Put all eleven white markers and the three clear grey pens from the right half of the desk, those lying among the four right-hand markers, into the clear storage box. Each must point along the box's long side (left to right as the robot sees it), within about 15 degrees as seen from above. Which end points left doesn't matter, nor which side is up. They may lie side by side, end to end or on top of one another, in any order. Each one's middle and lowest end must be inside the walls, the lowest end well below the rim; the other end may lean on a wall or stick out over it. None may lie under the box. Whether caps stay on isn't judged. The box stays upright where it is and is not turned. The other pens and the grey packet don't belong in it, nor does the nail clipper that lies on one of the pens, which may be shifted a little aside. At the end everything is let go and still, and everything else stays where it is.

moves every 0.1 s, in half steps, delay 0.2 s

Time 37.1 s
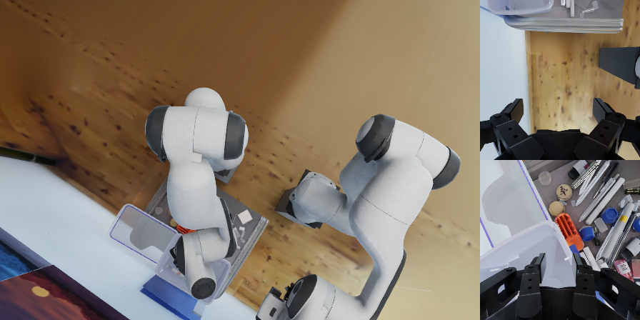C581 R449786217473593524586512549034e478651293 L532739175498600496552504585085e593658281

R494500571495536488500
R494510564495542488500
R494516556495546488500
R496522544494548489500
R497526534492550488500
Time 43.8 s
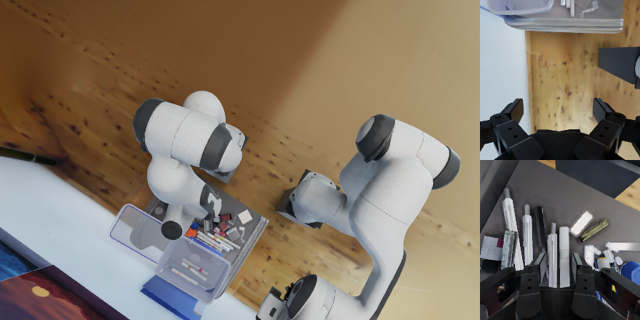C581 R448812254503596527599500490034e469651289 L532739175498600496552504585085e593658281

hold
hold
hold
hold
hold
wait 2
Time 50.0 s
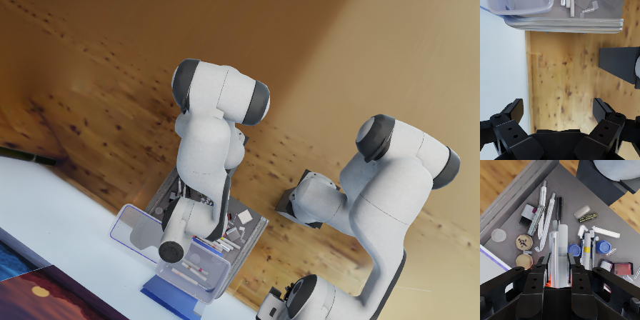C581 R448783238494597524598501520020e488651312 L532739175498600496552504585085e593658281

R501508411506462502490
R499508416506464502490
R500508409506460502490
R499508404506458502490
R500506412505462504490
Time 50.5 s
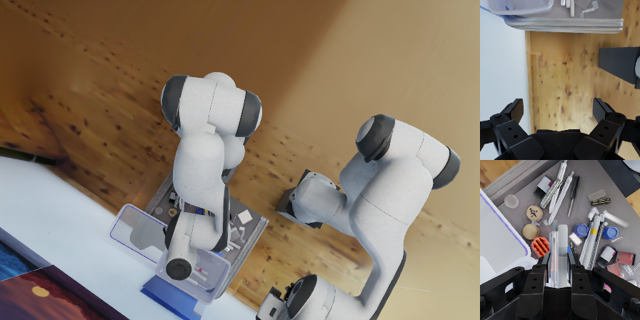C581 R449782223488597522591502542020e482650302 L532739175498600496552504585085e593658281

R501506405505460504490
R502506401505458504490
R501506411503462503490
R501508405503460503490
R500510399503458503490
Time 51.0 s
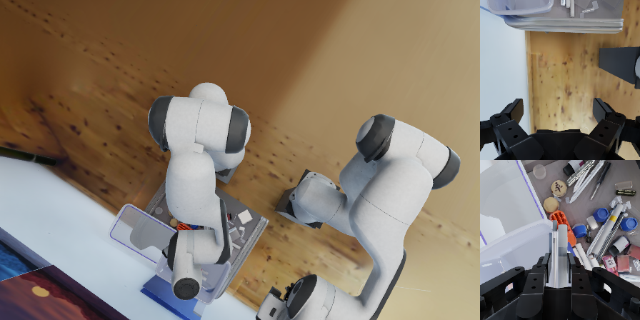C581 R450782208482597518578503563020e476651292 L532739175498600496552504585085e593658281

R498510411502462504490
R499538422503462503490
R497564436503462503490
R497574449503464503490
R498582463503470503490
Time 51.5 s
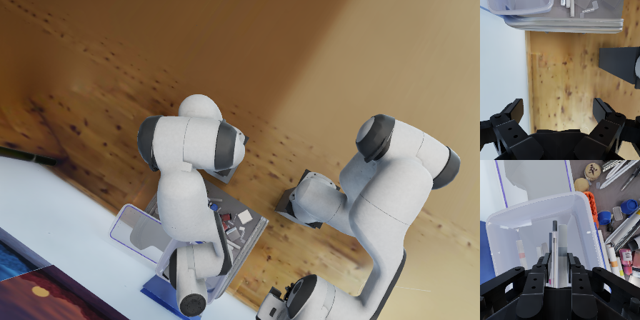C581 R450784196477596514563504578020e470653283 L532739175498600496552504585085e593658281

R497578470502476501490
R494568476502480501490
R492558479500484503490
R492542479499488504490
R493534481499492504490
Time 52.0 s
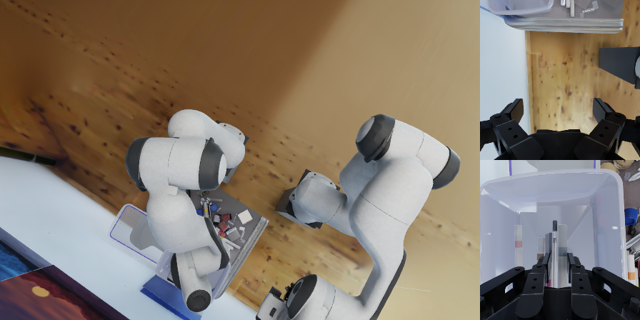C581 R450799194477597511549502587020e463657273 L532739175498600496552504585085e593658281

R494528479499496504490
R493526481498498506490
R493526481498498506490
R493526481
R495524482
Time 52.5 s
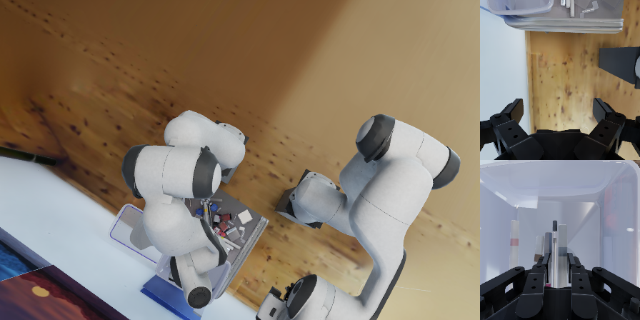C581 R450803193476597511547502589020e461659270 L532739175498600496552504585085e593658281

R495522482
R496518480499500504514
R493514481498500506508
R493510481498500506508
R493508481498502506500
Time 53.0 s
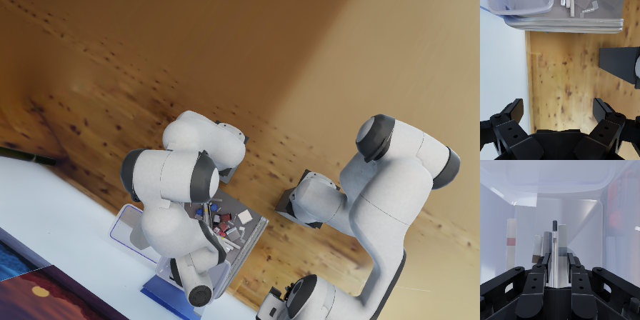C581 R450805193476597511546501589028e460660268 L532739175498600496552504585085e593658281

R495506482
R495506482
R496506486
R497506492
R497504497
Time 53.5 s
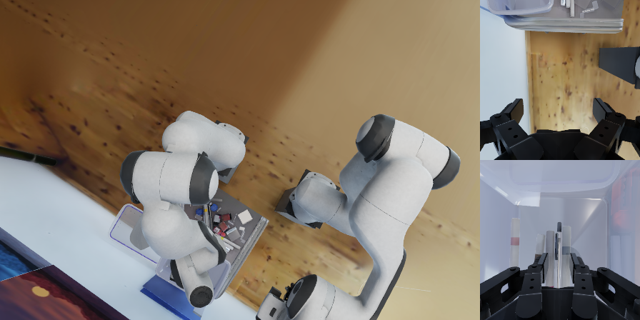C581 R450806192475596510546503588028e460661267 L532739175498600496552504585085e593658281

hold
R497498503
R497496503
R499496502
R500496503
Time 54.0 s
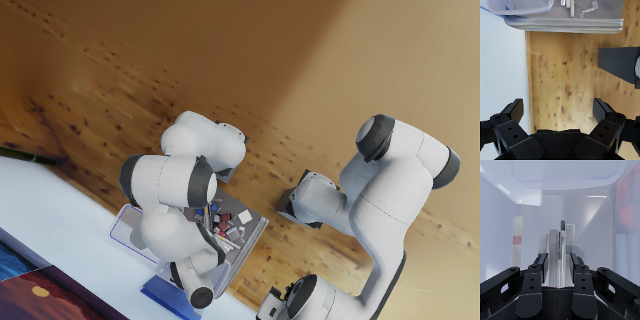C581 R450807191475596510547503588028e459662265 L532739175498600496552504585085e593658281

R500496503
R500496503
R500496503
R500496503
R500496503
R500496503
R500496503
R500496503
R500496503
R500496503
R500482503
R499470504
R500432506500514500500
R503398508501526498500
R505374518500538497500
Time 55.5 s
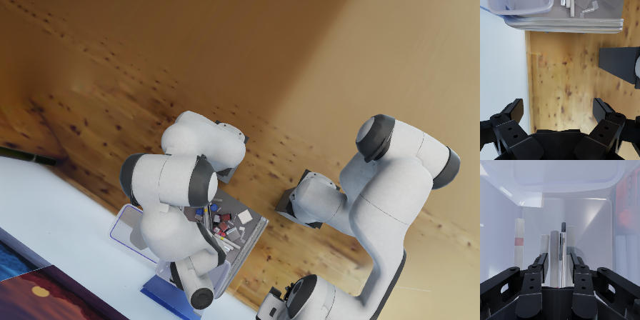C581 R449803191474596511550504586028e462659269 L532739175498600496552504585085e593658281

R502362525498544499500
R494394553497544500488
R485434578496544502488
R488474580496538502490
R488500593496538502500
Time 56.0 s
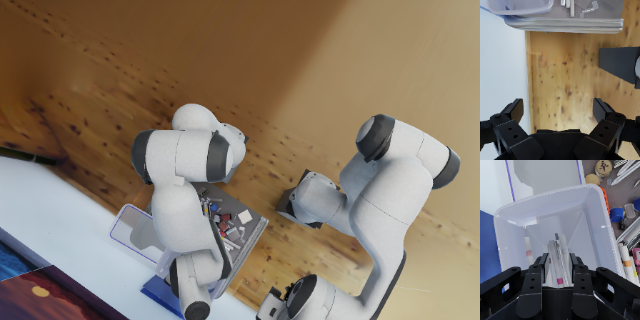C581 R448783195474595516569507572016e469654280 L532739175498600496552504585085e593658281

R488508599497538500500
R488508593496536499500
R485504593494538500500
R484502595493540505500
R487502582492536503500
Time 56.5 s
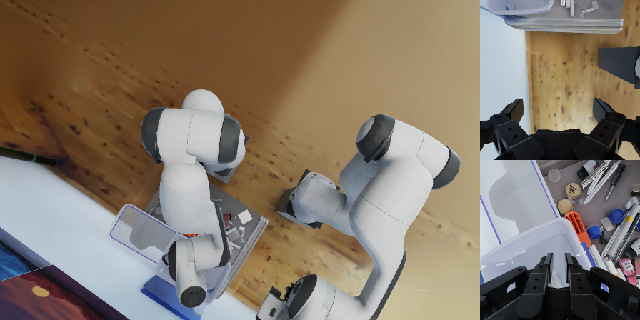C581 R444783213474594523584511553016e475651291 L532739175498600496552504585085e593658281

R490510579493540505500
R491518577493544505500
R492532567495550503500
R495542557495554503500
R497552546496554502500
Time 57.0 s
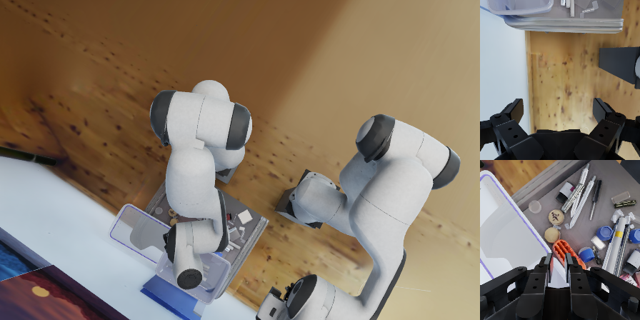C581 R441785227474592529594518528016e478650297 L532739175498600496552504585085e593658281

R500560537496554502500
R502570531496542499500
R502574525498530496500
R501572520500520494500
R498566514500514494500
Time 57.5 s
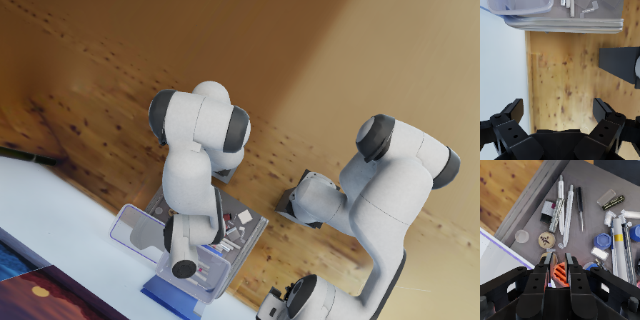C581 R440792235478591534597523502016e477650295 L532739175498600496552504585085e593658281

R498556509497510495500
R498548506497508495500
R499538502497504495500
R499534502
R499534502
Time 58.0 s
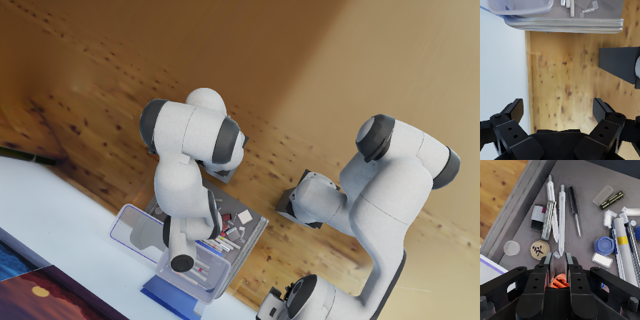C581 R440798239480591536597523496016e472651291 L532739175498600496552504585085e593658281

R497536503
R498538506500502494500
R499536504498502493500
R500532500498502493500
R500528497498502493500
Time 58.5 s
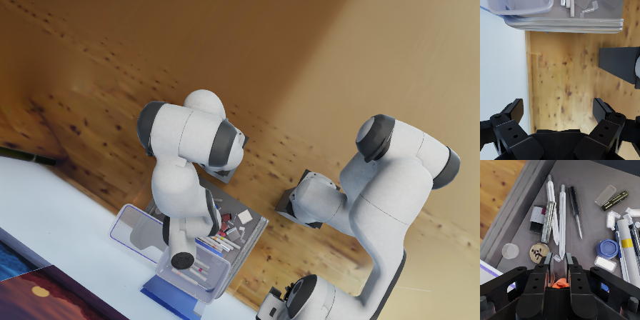C581 R439801240480591536597523496016e471651289 L532739175498600496552504585085e593658281

R501524496497500495500
R501522496
R502522494497500495500
R501520498
R501516498
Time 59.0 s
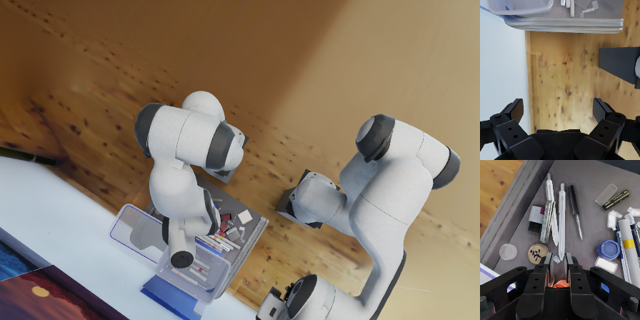C581 R439803240481592535597522495016e469652288 L532739175498600496552504585085e593658281

R500508497
R500502497
R497496495
R497494495
R497494495
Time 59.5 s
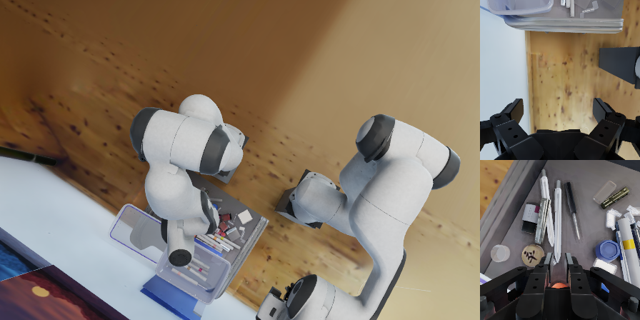C581 R439805241483592535598520495016e467652286 L532739175498600496552504585085e593658281

R498494496
R500496500
hold
R500498503
R500498503
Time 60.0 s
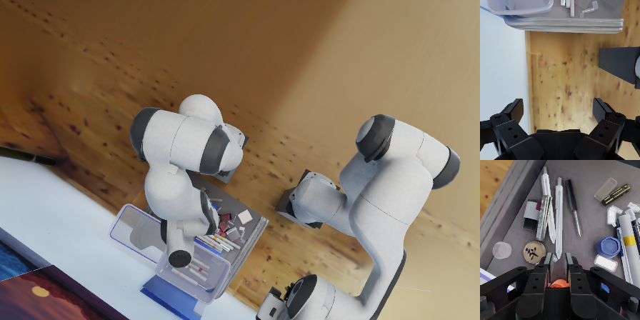C581 R439805240483592535598520495016e467652286 L532739175498600496552504585085e593658281

R500498503
R501500514
R500502527
R499512534
R498518538502502501500
R498522533
R500522524
R501524517
R502526513
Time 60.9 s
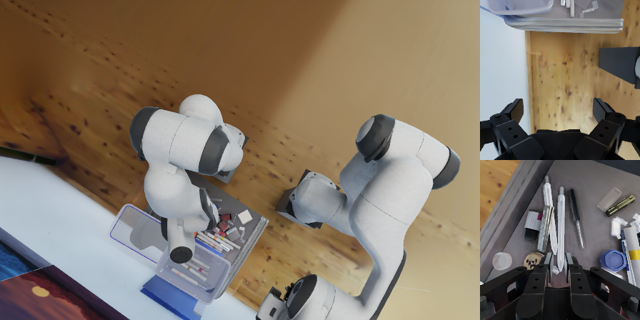C581 R438806245481591537597522496016e466652286 L532739175498600496552504585085e593658281

R502528510
R503526508
R505524507
R505520504
R505518504
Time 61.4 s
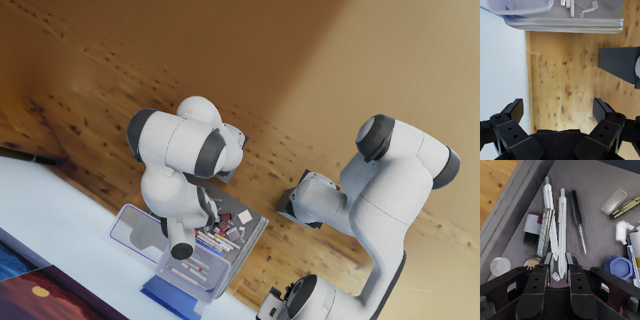C581 R437809246480591537597523496016e465653285 L532739175498600496552504585085e593658281

R503516503
R503516503
R503516503
R503516503
R504514501
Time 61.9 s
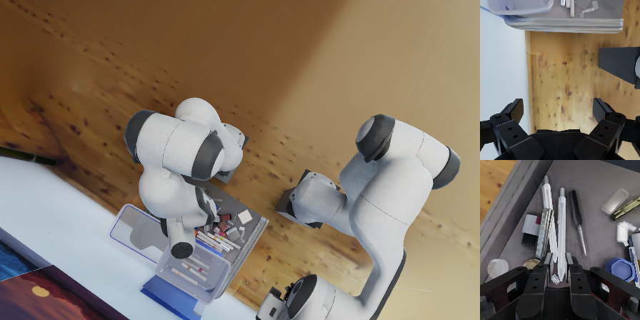C581 R437810247480591537597523496016e464653284 L532739175498600496552504585085e593658281

R504512501
R504512501
R504512501
R504510501
R505508504
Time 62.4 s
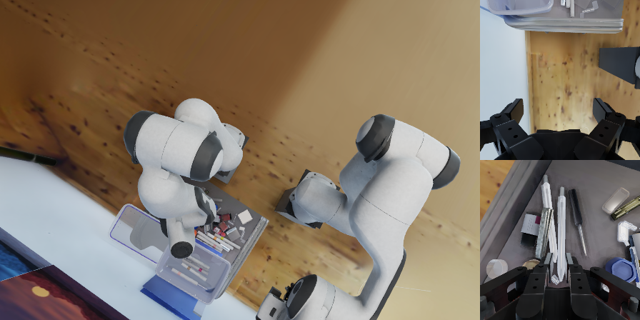C581 R437810247481591536597522495016e463653283 L532739175498600496552504585085e593658281

R503504503
hold
hold
hold
hold
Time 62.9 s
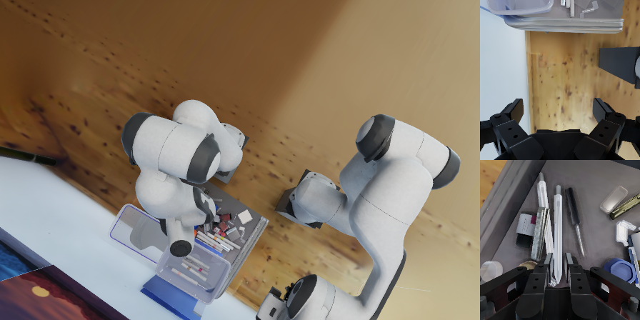C581 R438812247483592536598521494016e462654283 L532739175498600496552504585085e593658281

R498498499500498500484
R498498499500498500484
R500498500500500500486
R500498500500500500491
R500498500500500500491
R500498500500500500491
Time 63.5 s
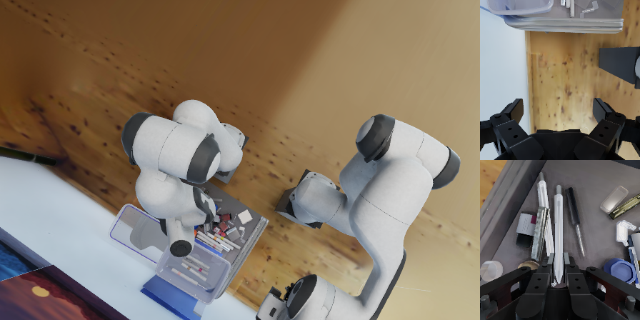C581 R438812247483592536598521494009e463653284 L532739175498600496552504585085e593658281

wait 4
R500484500
R500472500
R501444496500498500491
R502418491500494503491
R513392466502478507491
R524376442501464511491
R536374425499456513491
R540378421498454511491
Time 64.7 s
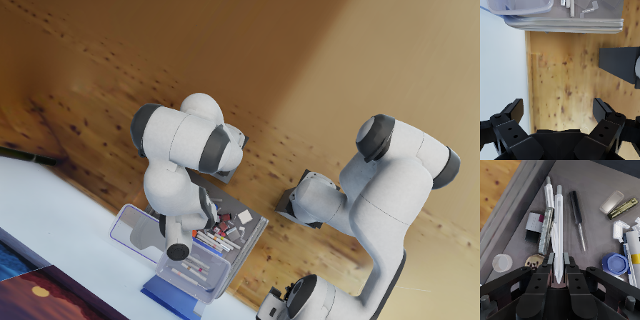C581 R438800241478592534598522504009e472651291 L532739175498600496552504585085e593658281

R534404440499464507491
R526428459502474504491
R519458482503486500491
R514478496505494497491
R513488503504498495491
